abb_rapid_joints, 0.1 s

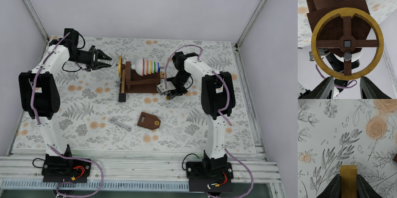R joints 16 122 93 -66 -19 -104, 347 -143 42, -19 29 -94, 86 50 -2, 15. L joints -1 114 95 -51 62 -94, 429 148 196, 14 -89 -44, 96 1 29, 30. Camera -188 -18 956, 49 -2 -87, 1 -100 3
T_ROB_R: MoveAbsJ [16.4,122.0,92.7,-66.4,-19.0,-104.4], vmax, fine, tool0;
T_ROB_R: g_MoveTo 15.4;
T_ROB_L: MoveAbsJ [-1.5,113.6,95.3,-50.9,61.9,-94.0], vmax, fine, tool0;
T_ROB_L: g_MoveTo 30.0;

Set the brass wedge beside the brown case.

T_ROB_R: MoveAbsJ [16.8,122.0,91.7,-65.0,-18.1,-103.7], vmax, fine, tool0;
T_ROB_R: g_MoveTo 0.0;
T_ROB_L: g_MoveTo 30.1;
